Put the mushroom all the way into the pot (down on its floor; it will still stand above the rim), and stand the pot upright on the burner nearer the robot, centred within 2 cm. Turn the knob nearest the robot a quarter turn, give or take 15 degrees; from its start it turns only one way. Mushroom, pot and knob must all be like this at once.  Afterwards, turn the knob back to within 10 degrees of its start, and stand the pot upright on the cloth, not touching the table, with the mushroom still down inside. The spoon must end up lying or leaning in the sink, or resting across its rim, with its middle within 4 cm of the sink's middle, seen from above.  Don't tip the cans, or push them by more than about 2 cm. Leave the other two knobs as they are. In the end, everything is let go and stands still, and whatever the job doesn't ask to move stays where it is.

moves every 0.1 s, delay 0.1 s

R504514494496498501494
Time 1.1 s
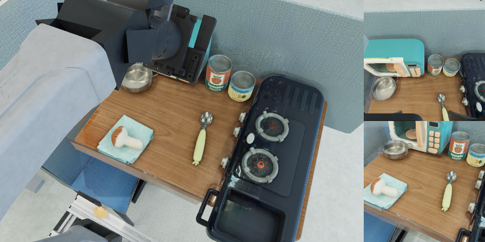C559 R499593337530566569591502458074

R508527488491497503494
R509536485489496503500
R508548482485494505495
R506558481482493507493
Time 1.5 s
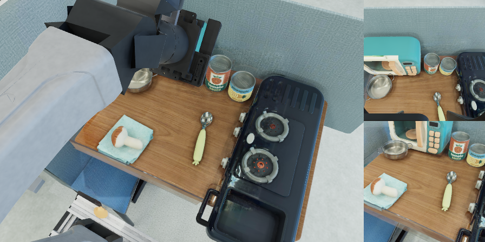C559 R503596334530568566591500459061

R505557482482493507500
R504558481482493508495
R505557479483492508493
R505554479483493508500
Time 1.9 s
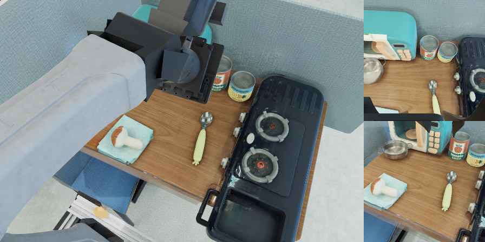C559 R507609330524579557593498463054

R504555478483493508494
R503554479484493508493
R503552478484493507500
R500541482488494506500
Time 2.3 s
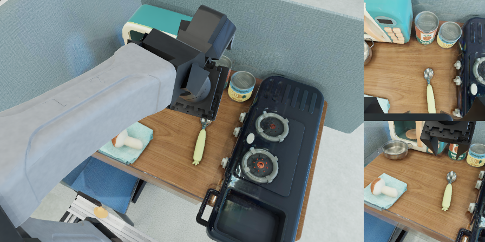C559 R510621325518587546595498468050

R499535485490495506493
R499533486491496506494
R499534485490497506500
R497533485490497506500
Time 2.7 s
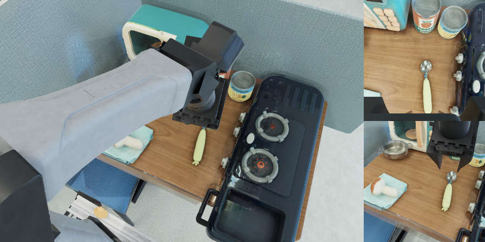C559 R512627322515590541596497471043

R497529487492497506500
R497527487492498505500
R497527487492498505500
R496527487493498505500
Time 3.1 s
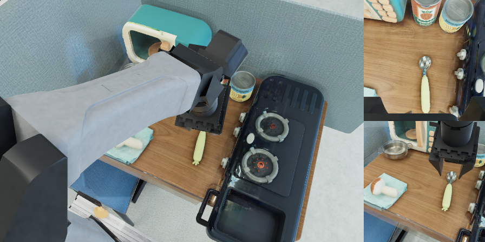C559 R512630321513592538596497474043

R497527486493499505500
R496525486493499505500
R495522488493499505500
R494519489494500505500
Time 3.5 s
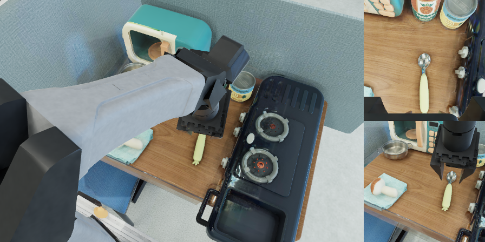C559 R513632320512593536597497475043

R495518490495500505500
R495517490495500505500
R494517490495500505500
R494515491496500504500
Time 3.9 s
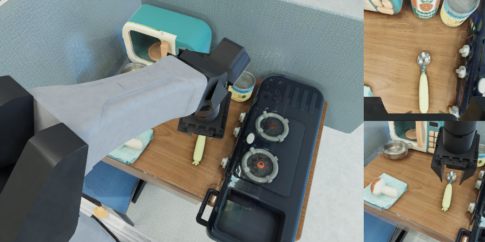C559 R513635319510594534597498475043

R495509495498500503500
R498503498
hold
hold
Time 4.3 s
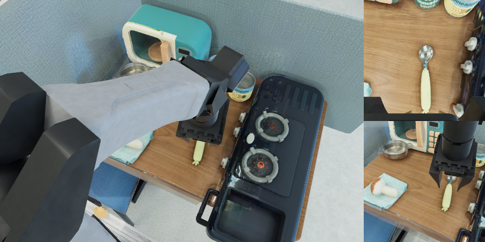C559 R512637318508594532597500475043

hold
hold
R501512506
R503522512
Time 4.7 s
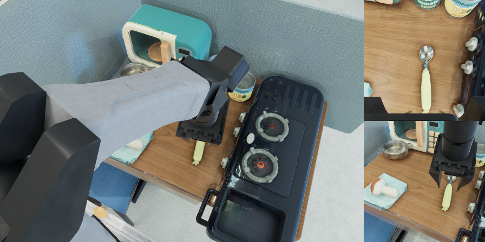C559 R512637318508594532597500475043

R501522511
R499520508
R500515510
R500515511
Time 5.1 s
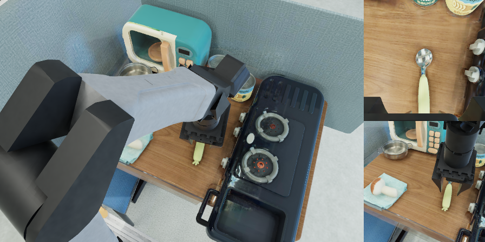C559 R514645321508594532597501475043

R498513509
R497511507
R498509507
R498509507
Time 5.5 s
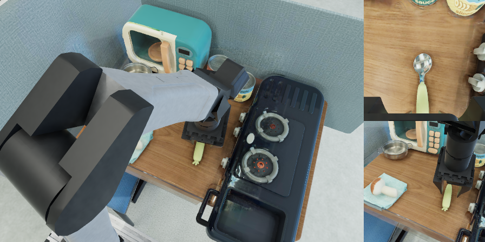C559 R515649322508594532597501475043

R498509506
R497509505
R498508505
R497505505
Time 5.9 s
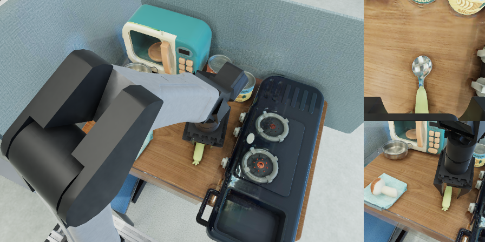C559 R515652323507594532597501474043

R497502505
R497502504
R497502504
R497502504
R497502504
R497502504
